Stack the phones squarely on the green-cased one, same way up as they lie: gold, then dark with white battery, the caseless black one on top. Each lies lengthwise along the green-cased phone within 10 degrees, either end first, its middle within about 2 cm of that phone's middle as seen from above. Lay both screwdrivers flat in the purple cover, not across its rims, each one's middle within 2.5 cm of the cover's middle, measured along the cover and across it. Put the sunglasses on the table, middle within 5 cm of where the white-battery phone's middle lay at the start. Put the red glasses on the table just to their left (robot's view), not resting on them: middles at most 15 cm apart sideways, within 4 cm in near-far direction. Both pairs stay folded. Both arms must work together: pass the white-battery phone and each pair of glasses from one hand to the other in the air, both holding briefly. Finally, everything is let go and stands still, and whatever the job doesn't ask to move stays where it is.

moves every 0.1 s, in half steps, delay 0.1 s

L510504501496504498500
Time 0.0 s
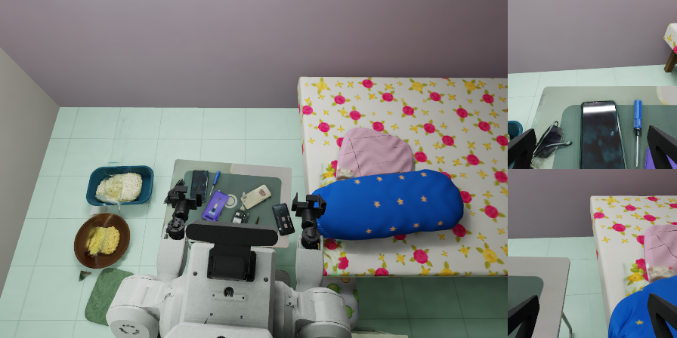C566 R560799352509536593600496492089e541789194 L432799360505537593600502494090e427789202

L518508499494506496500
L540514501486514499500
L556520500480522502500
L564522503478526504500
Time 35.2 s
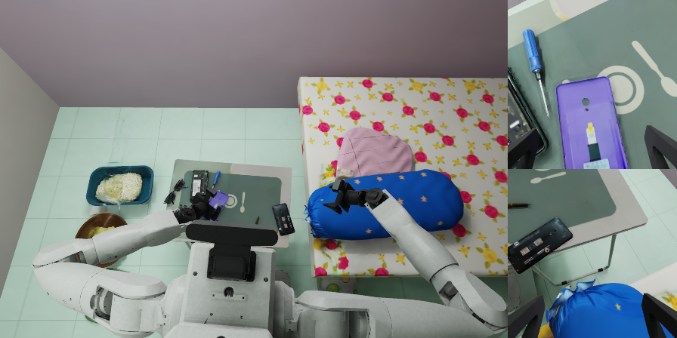C566 R580796348435570530541499591080e646712238 L460821349541575552579500438085e347748270

L550498500494534506500
L548498502496534506500
L550500500494536506500
L550498500497536508500
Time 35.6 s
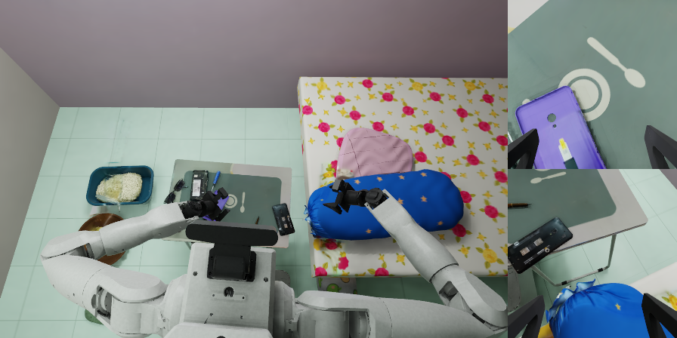C566 R580796348435570530541499591080e646712238 L469823347548580536560500420085e351750278

L550496504499536508500
L552496504499536508500
L550498504499534508500
L552496504499534508500
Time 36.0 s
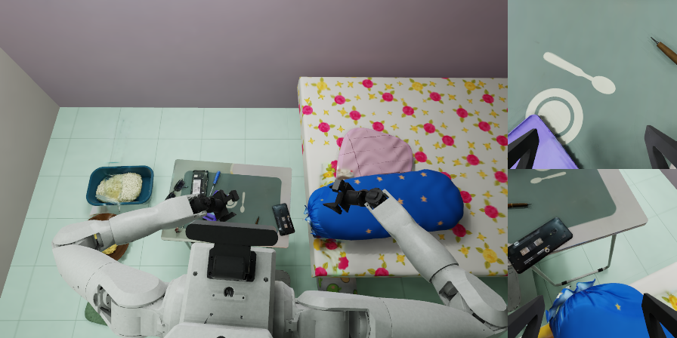C566 R580796348435570530541499591080e646712238 L478824344550584520537500407085e356751288

L552496502499536508500
L554494504501536510500
L553494506503536510500
L555494506503536508500
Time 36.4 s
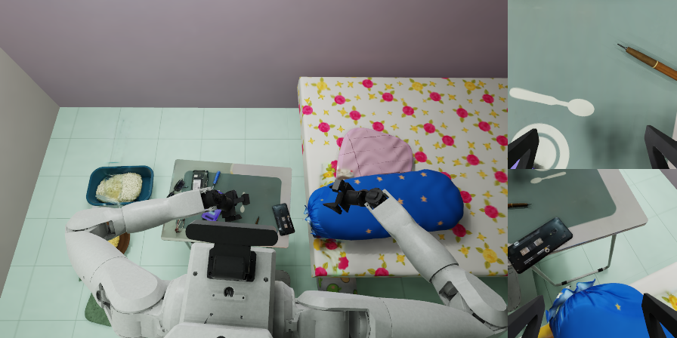C566 R580796348435570530541499591080e646712238 L487825342547588505511499401085e364750300

L554494504503536508500e554476580
L554494504503536510500e560476578
L556492504505538510500
L561492507507538508500
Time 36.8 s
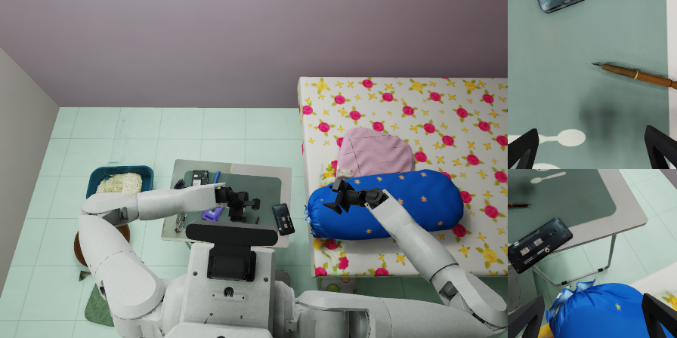C566 R580796348435570530541499591080e646712238 L496827340539592493486499401085e374747314

L558492502505538508500
L554496500505538510500e567502543
L556496500507538508500e569512533
L560502493506536506500
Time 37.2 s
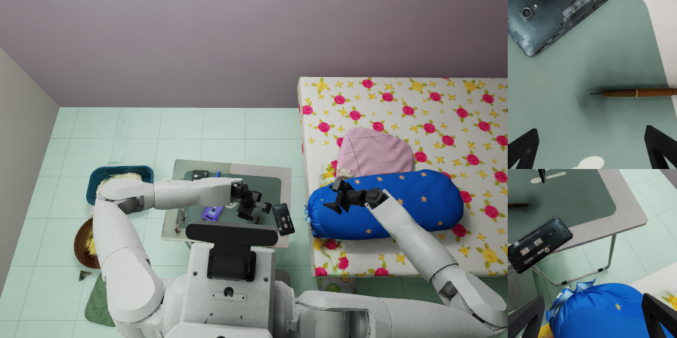C566 R580796348435570530541499591080e646712238 L505826341530595488460501409085e387744325

L550510478503538510500
L553502490507538508505e572510527
L558492504508536505505e571518517
L558498500508536505500
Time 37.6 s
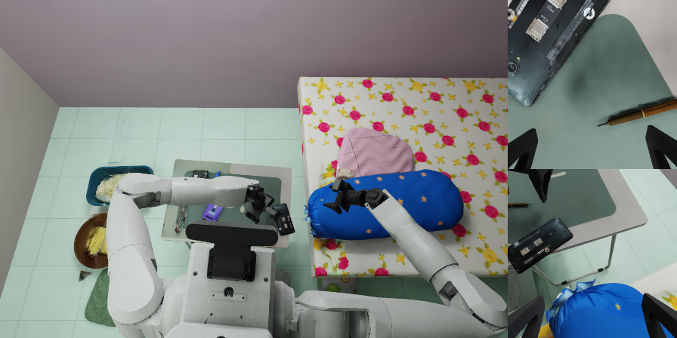C566 R580796348435570530541499591080e646712238 L515827338520597485437501422088e401745331

L548512478505538510500
L553504484507538508500e571518509
L558494498510538503500e566526499
L556500496510534501500
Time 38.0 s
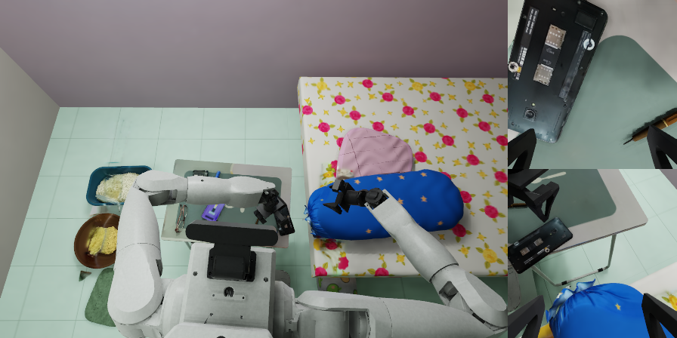C566 R580796348435570530541499591080e646712238 L524828337511598486419501442090e414747334

L538514477505532508500
L531506488504524506500e541528489
L532494502506518502500e529536480
L530498498504514498500
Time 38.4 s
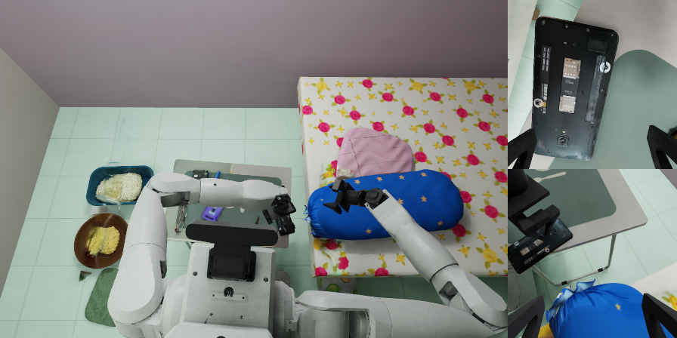C566 R580796348435570530541499591080e646712238 L532828335506599490409501459090e424750334

L509516483500514504500
L511510489500514504500e517528481
L518498497502512502500e516534477
L521502490502510498500
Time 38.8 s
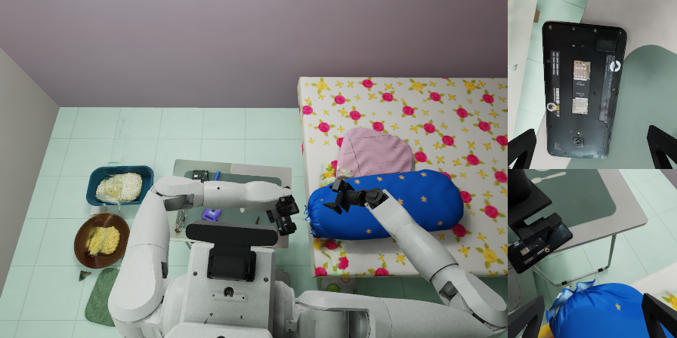C566 R580796348435570530541499591080e646712238 L535829336503600492405501468090e427754331

L513510481500514502500
L510506493500510502500
L508500501e507518485
Le501518486
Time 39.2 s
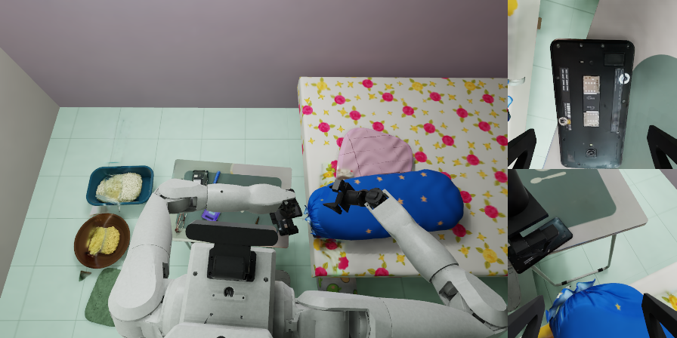C566 R580796348435570530541499591080e646712238 L537830333502600492403500474090e430757330

L500504496
L493508490
L498502496
hold
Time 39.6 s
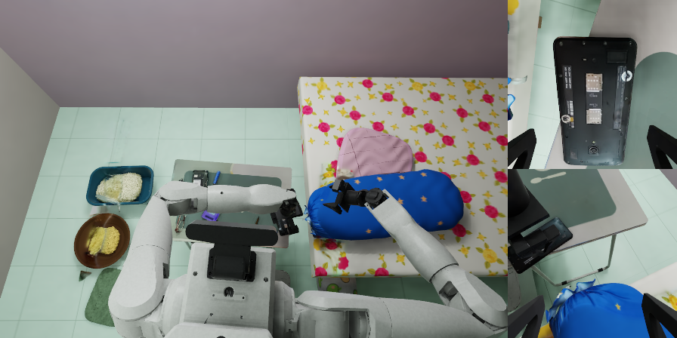C566 R580796348435570530541499591080e646712238 L538830333502600492403500474090e430758328

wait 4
L498506500
L496510502
L496522500
L496532500e498530476
L496536498e500534470
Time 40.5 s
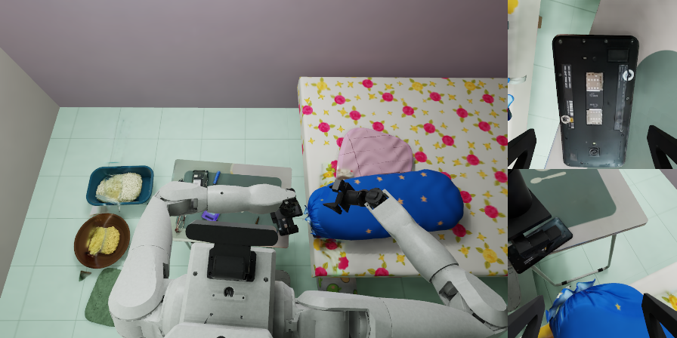C566 R580796348435570530541499591080e646712238 L538831334503600492403501475090e430759327

L495538490
L497532488
L500522498
L500512500e501518484
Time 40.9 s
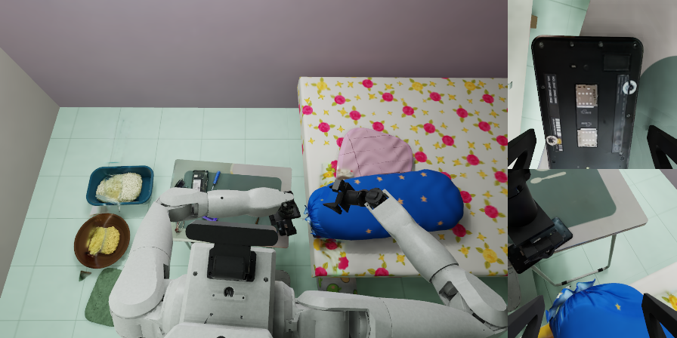C566 R580796348435570530541499591080e646712238 L536838333502600491403500474090e430764323

L502508500e501518482
L502506494500500500460
L497508490498502502460
L502502496500500500460
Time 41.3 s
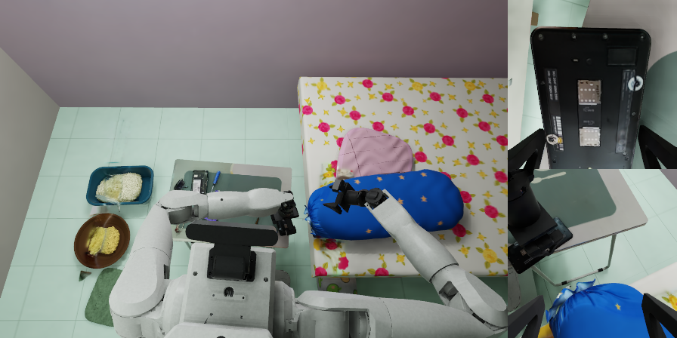C566 R580796348435570530541499591080e646712238 L536839335502600492403500474074e430766322

L504502498500500498460
L504502498500500500460
L502502498500500500460
L502494498
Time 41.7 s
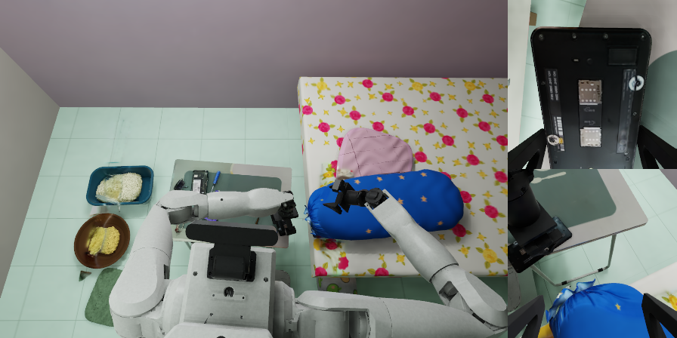C566 R580796348435570530541499591080e646712238 L536839335502600492403500474072e430766322

L502486498
L500468498
L500452500
L498454506
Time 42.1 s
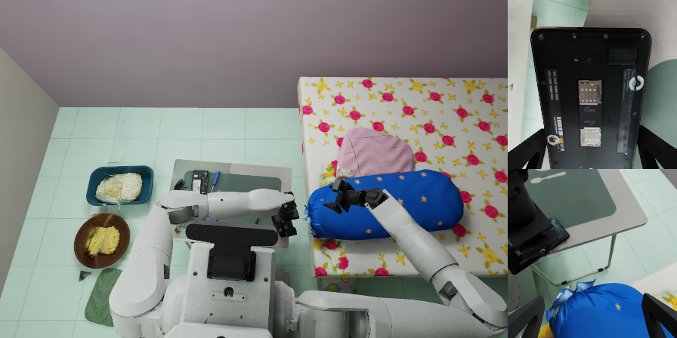C566 R580796348435570530541499591080e646712238 L537836332502600491403500475072e430766322

L499462514
L493482513
L492494507
L494496504
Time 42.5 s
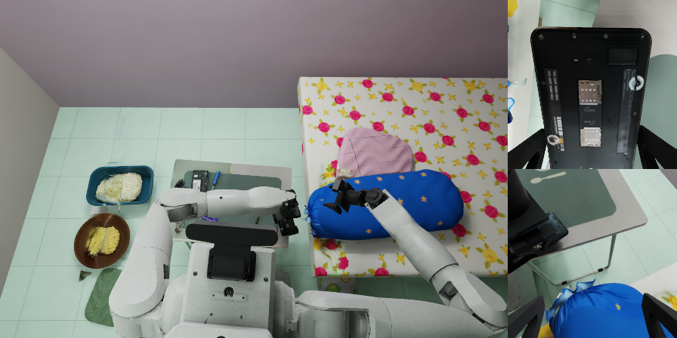C566 R580796348435570530541499591080e646712238 L538831333503600492403501475072e430764323

L494496504
L494496504
L494496504
L496496504
L498498504
hold
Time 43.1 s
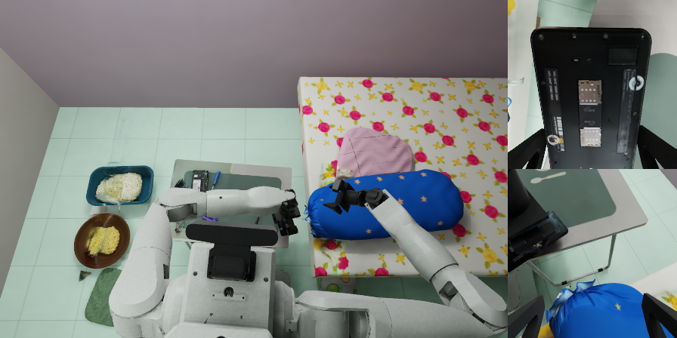C566 R580796348435570530541499591080e646712238 L537831333502600492403500475072e429764323

hold
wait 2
L484498505
L469496512500502500490
L446496524500504500490
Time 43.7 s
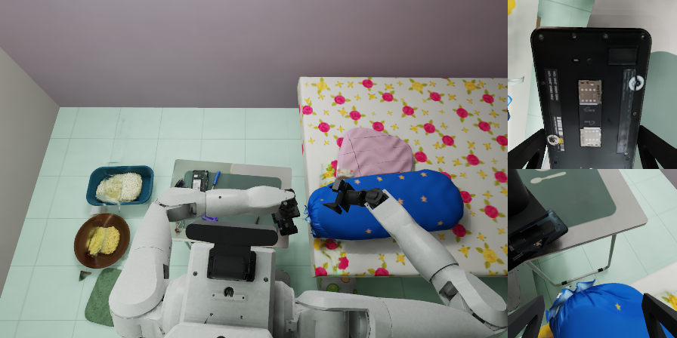C566 R580796348435570530541499591080e646712238 L536830333503600492403500475072e428763324

L430498533500506500490
L428498534
L428498532502504500490
L432496529502506500490
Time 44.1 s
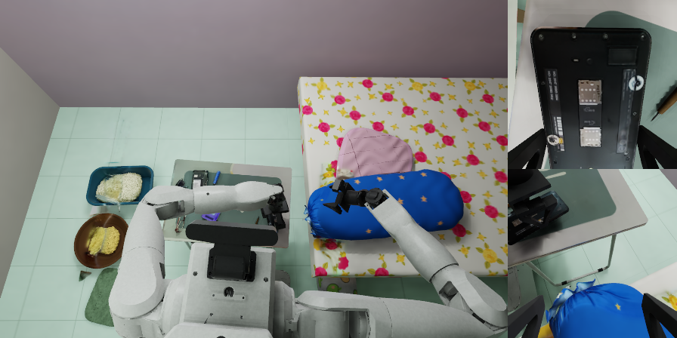C566 R580796348435570530541499591080e646712238 L523829339502600492402500478072e417761324

L430496527500506500490
L453498522
L452498522500502500490
L444496524500506498490
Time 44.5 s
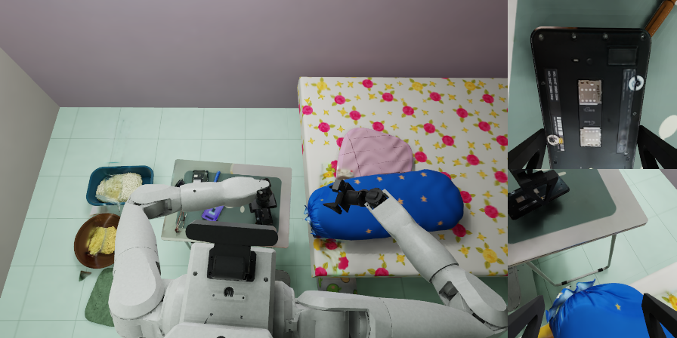C566 R580796348435570530541499591080e646712238 L511829344501600492402499481072e406757324

L434494527500506498490
L446498526
L446500526502502502490
L444498524500506500490
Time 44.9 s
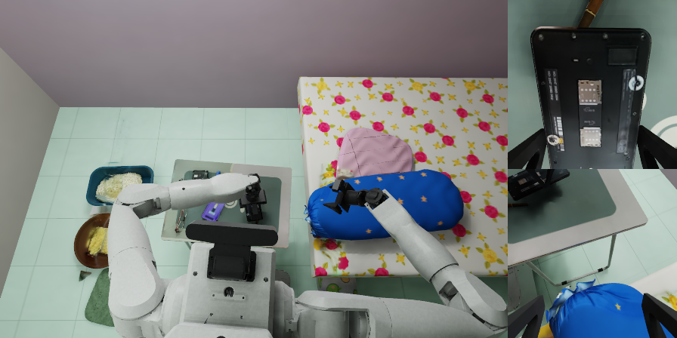C566 R580796348435570530541499591080e646712238 L500828349501600491401499484072e397754323

L436494525500506498490
L448498522
L444498524502502500490
L442496524500506500490
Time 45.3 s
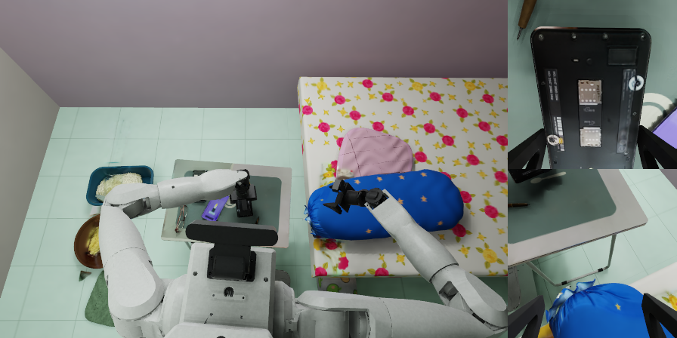C566 R580796348435570530541499591080e646712238 L489827353501600491401500487072e389750322

L434494527500506500490
L450498524
L446498524502502500490
L442498524500506500490
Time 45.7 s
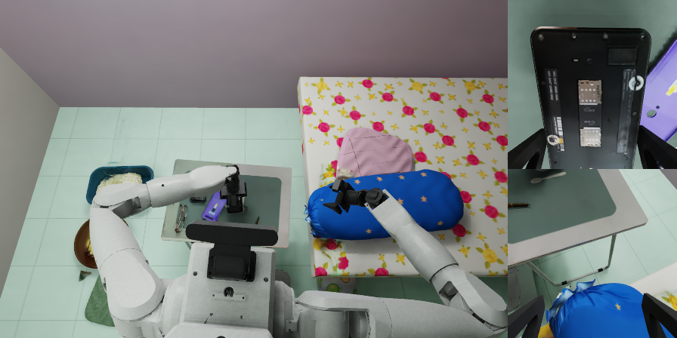C566 R580796348435570530541499591080e646712238 L478826357500600491400499490072e381747320

L434496527500506500490
L448496522
L446498522500502500490
L440498525500506500490e466490478
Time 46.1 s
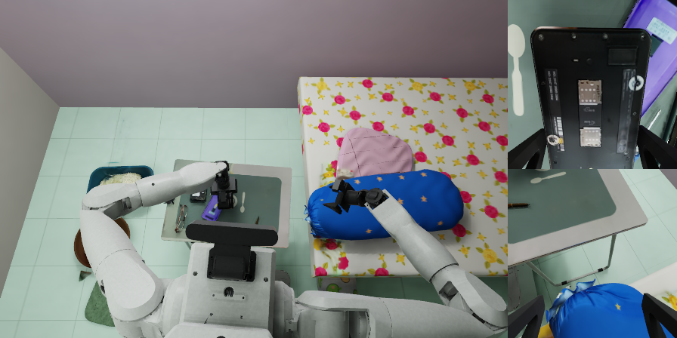C566 R580796348435570530541499591080e646712238 L468825361500600491400500494072e375743318

L432496531e464488477
L447500520502502500490
L443504516
L439502521498506500490
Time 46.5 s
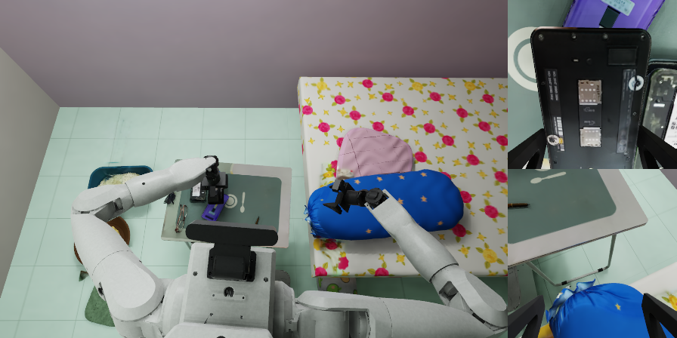C566 R580796348435570530541499591080e646712238 L457824367500600492400500497072e369741315

L430498525498506500490
L448498522
L446500522502502502490
L442504524
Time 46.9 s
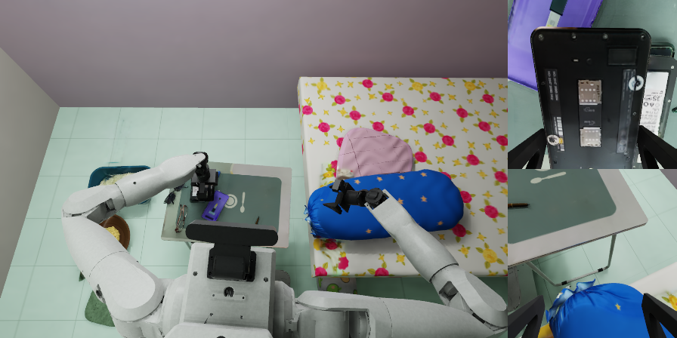C566 R580796348435570530541499591080e646712238 L446824370500600491400500500072e364737312

L450502522500504500490
L461512515
L473522512
L490524503
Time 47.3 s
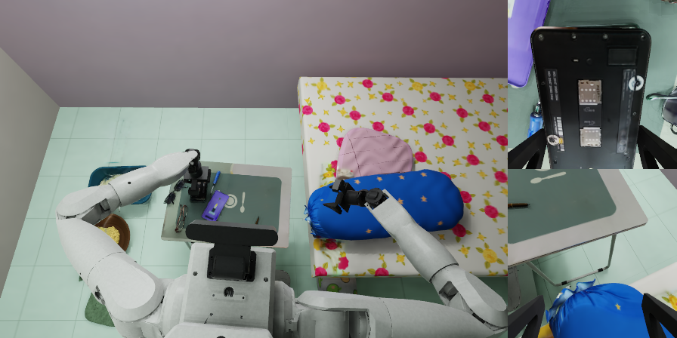C566 R580796348435570530541499591080e646712238 L438824374500600492400500502072e362736310

L498524498
L504522494
L508520493e505494510
L506516496e503490510
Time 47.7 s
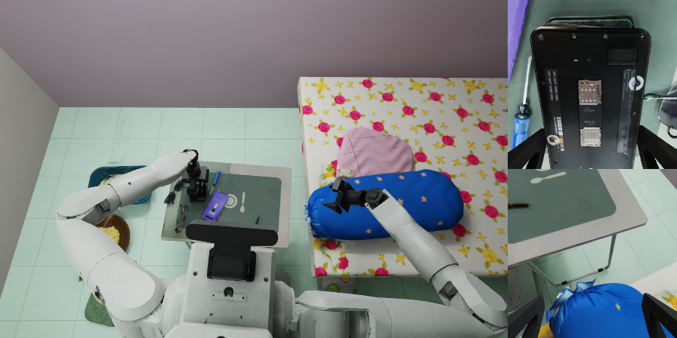C566 R580796348435570530541499591080e646712238 L436828375500600492400500502072e362736310

L502506502
L505496510502500498515
L504498504500502498515
L504502500500502500513
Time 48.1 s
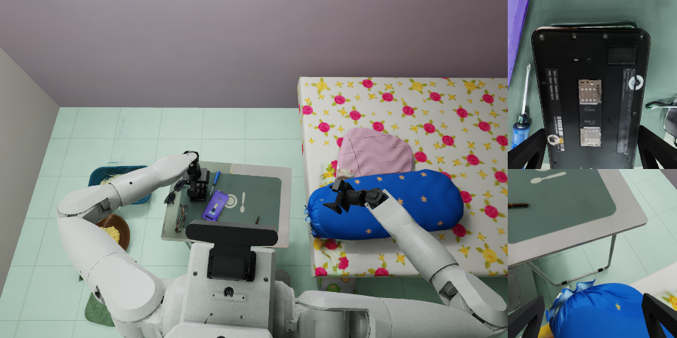C566 R580796348435570530541499591080e646712238 L436829374500600491400500503078e362735311

hold
L502496500
L500488498
L500474500
